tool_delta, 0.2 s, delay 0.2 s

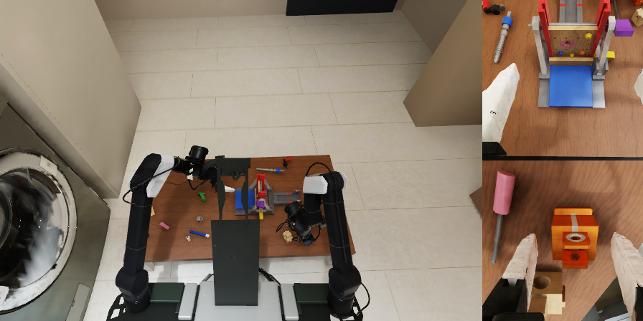R 249 1141 389, 23 97 11, 44 0 -90, 60. L -57 960 572, 89 46 1, 1 0 -100, 100. Camera 1455, -2 82 57, 100 2 0

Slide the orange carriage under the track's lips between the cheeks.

R500499507500500501440 L500500500500500500501
